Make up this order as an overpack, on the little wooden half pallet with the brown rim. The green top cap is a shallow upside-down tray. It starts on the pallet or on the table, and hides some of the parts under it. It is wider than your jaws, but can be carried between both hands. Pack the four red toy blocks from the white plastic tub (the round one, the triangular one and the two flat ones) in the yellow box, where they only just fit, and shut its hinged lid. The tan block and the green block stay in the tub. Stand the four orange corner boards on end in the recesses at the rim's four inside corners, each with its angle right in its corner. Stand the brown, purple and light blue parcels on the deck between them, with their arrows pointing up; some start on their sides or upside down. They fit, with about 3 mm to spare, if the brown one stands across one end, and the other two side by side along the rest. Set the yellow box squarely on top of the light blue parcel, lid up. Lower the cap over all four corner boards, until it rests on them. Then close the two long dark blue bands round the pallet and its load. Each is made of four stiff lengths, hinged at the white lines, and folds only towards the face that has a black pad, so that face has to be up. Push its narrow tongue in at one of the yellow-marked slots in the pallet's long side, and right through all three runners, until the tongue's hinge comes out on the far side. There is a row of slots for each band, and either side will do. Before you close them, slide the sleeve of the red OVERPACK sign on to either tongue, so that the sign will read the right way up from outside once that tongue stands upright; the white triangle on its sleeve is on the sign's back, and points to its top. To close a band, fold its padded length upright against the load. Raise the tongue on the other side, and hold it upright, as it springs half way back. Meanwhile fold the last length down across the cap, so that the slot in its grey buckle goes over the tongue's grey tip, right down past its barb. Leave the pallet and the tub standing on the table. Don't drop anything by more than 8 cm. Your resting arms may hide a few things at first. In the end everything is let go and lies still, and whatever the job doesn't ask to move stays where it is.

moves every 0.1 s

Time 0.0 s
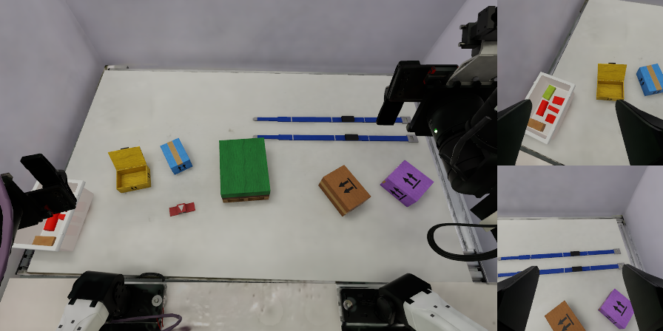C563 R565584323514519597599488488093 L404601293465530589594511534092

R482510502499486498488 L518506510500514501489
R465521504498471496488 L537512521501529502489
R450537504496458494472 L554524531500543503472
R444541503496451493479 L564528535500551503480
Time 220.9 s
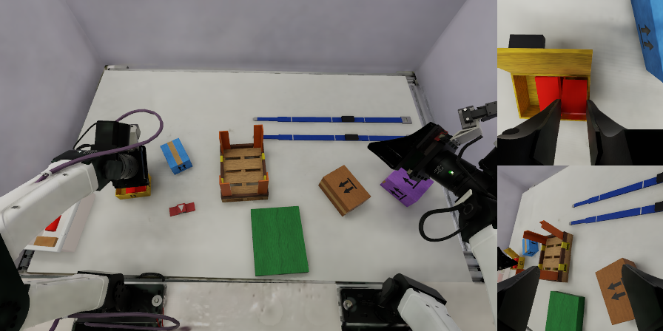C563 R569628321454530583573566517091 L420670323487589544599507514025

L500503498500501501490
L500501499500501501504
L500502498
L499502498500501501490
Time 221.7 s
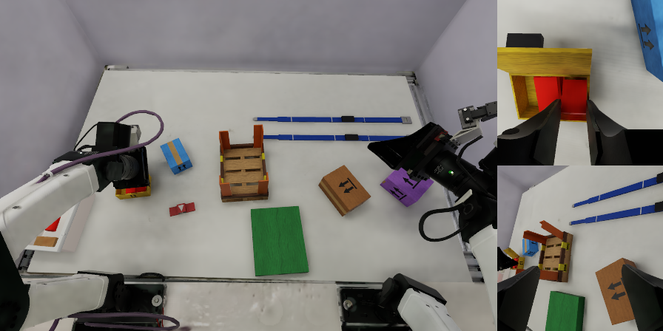C563 R569628321454530583573566517091 L420670323487589545599507514025

hold
L499501498500501500504
L499501499
L500501499500501500490
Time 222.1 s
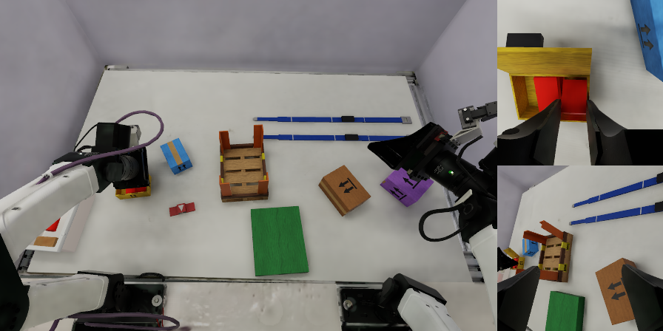C563 R569628321454530583573566517091 L420670323487588545599507514025

L500501499
L500501498499500500504
L499501498499500500514
L500501498499500500509
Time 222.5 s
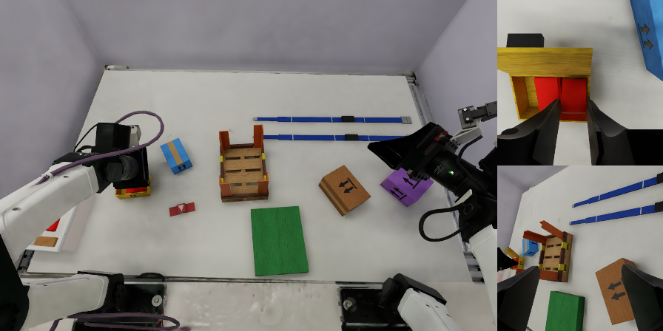C563 R569628321454530583573566517091 L420670323487588546599507513031

L500501499499500500507
hold
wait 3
L499498498
L498495497498500498500
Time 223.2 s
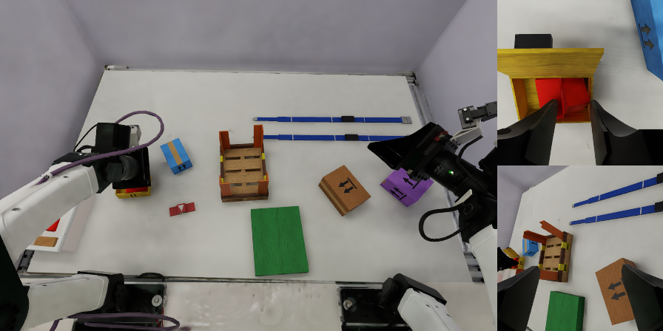C563 R569628321454530583573566517091 L420670323487588546599508513034

L495495497498500497540
L494495497498501495540
L493495498499501494530
L492494502501501494500
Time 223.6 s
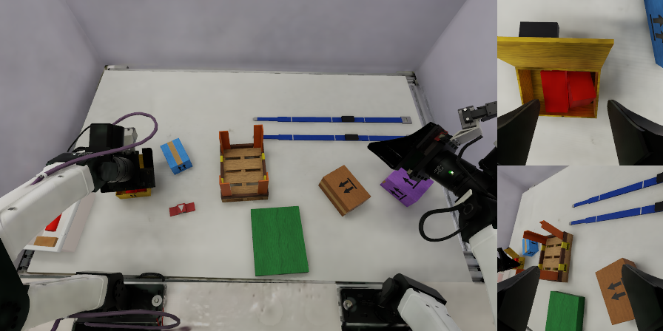C563 R569628321454530583573566517091 L417671320490590542599505514074

L494493505502501495500
L497492506502501497500
L500492506502501498500
L501492506
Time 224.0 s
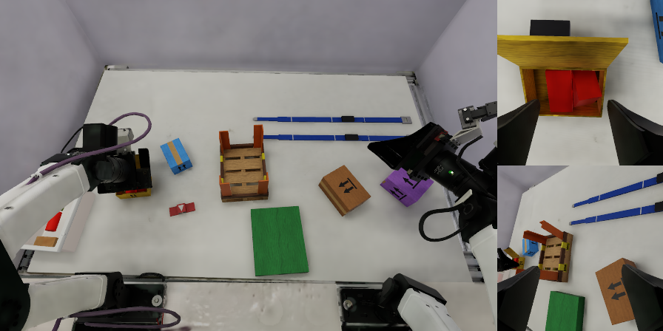C563 R569628321454530583573566517091 L416671320492591541599502514074

L500492507503501499500
L500492508503501499500
L499492508503501499500
L499492508503500500500
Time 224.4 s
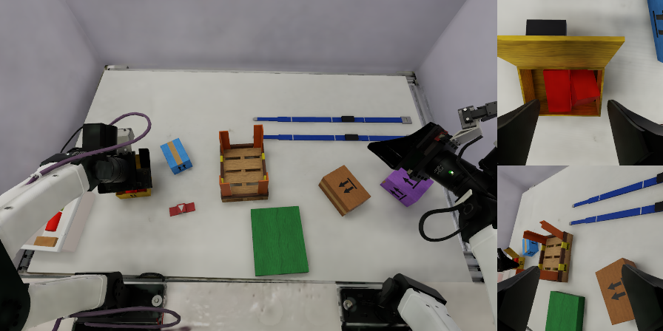C563 R569628321454530583573566517091 L417671320493591541599501513074

L498492507
L499494505
L499496503
L499498501
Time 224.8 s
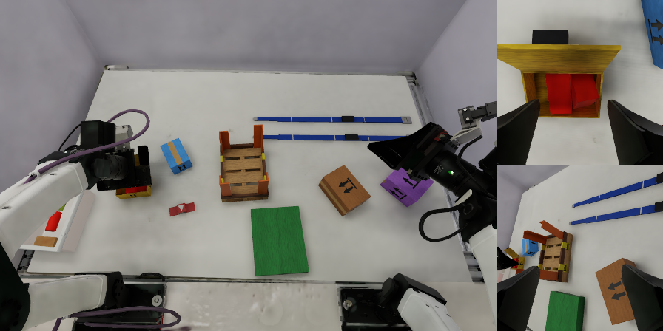C563 R569628321454530583573566517091 L417669322493590543599501513074

L500498501
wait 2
L501504501
L502508501
L503511501
L503512500501500500500
L503516499
L502520497
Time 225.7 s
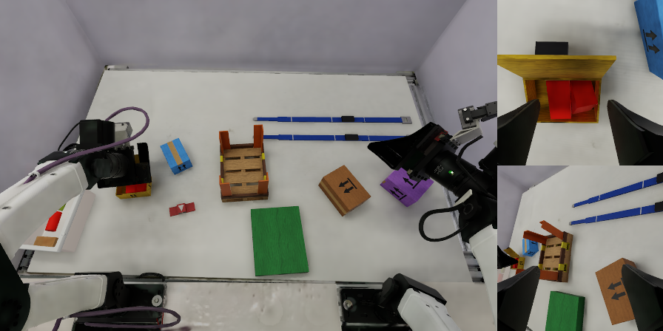C563 R569628321454530583573566517091 L417669324493588547599501513074

L503523495
L503524493496500500500
L503524491495500500500
L502521491496500500500
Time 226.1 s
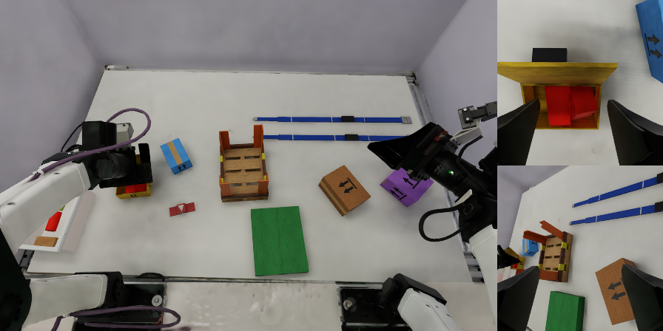C563 R569628321454530583573566517091 L417670325493588547599501513074

L503519491496500500500
L503518490496500500493
L503517490496500500492
L503517490496500500494
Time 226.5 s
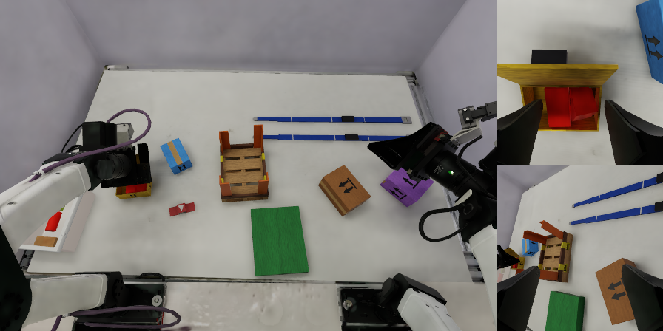C563 R569628321454530583573566517091 L417671325493588547599501513067

L503517490495500500500
L502515490495500500500
L502509495
L501503498
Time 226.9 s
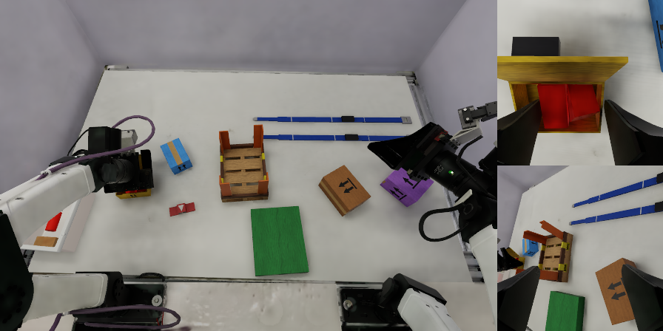C563 R569628321454530583573566517091 L417675322494590543599501512067

L501500500501500500493
L500499501501499500493
L500500500500499500494
hold
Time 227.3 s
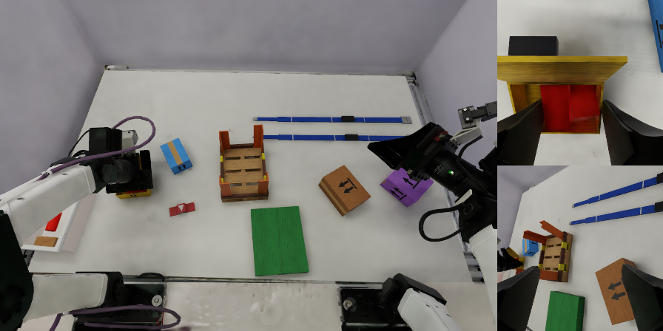C563 R569628321454530583573566517091 L417675322494590543599501512060

hold
hold
L500498501500500500495
L499498500500500500495
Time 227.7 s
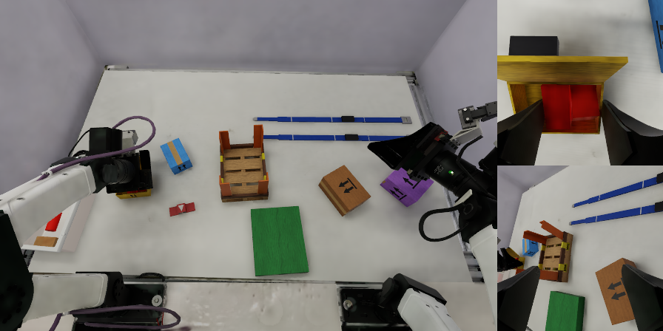C563 R569628321454530583573566517091 L417675322493590543599501513057

L500498500
L500498500
L500498501
L500498501
hold
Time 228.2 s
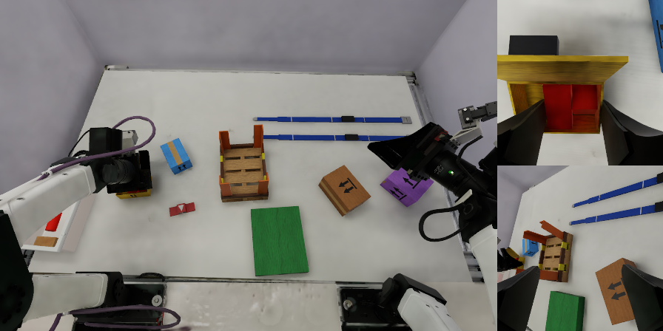C563 R569628321454530583573566517091 L417675322493590543599501513055

hold
L500498501
L500498502
L500498502
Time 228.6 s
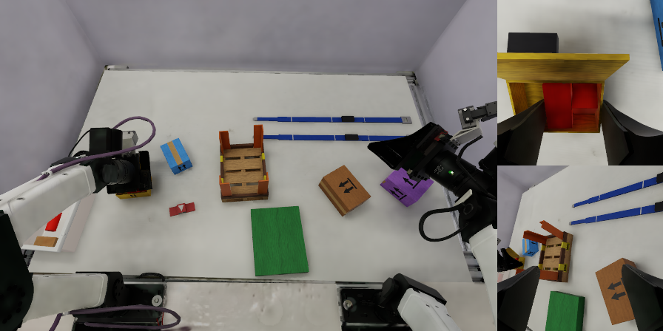C563 R569628321454530583573566517091 L417675322493590543599501513055

L499498502
L500498502
L500498502
L499498502
L499498502
L500499502
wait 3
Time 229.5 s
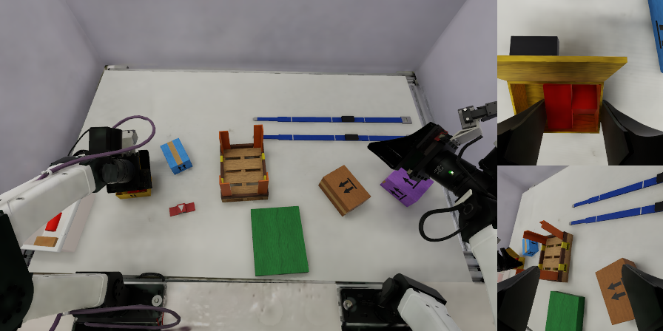C563 R569628321454530583573566517091 L417675322493590543599501513055

L500500500501500500511
L500500500501500500511
L500500500501500500509
L500500500
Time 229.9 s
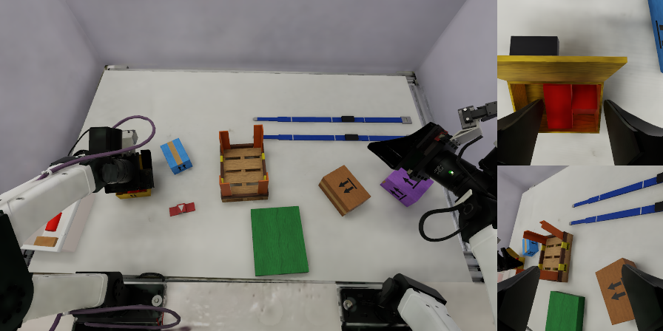C563 R569628321454530583573566517091 L417675322493590543599501513066

hold
hold
L500494499499500500500
L500488497
L500477493496500500500
